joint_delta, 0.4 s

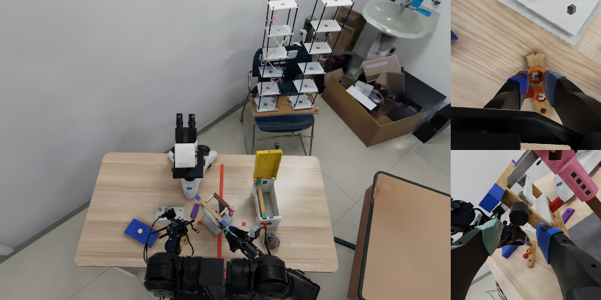R joints -7 43 -52 88 59 26 39, 216 -32 171, 67 74 -1, 53 -48 -70, 35. L joints -1 -8 2 88 -12 34 65, 242 203 34, 24 14 -96, 49 -87 -1, 15. Camera -104 -26 1325, 52 1 -85, 3 -100 1

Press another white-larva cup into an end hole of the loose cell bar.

R500500500500500500500501 L499525481470507480464494
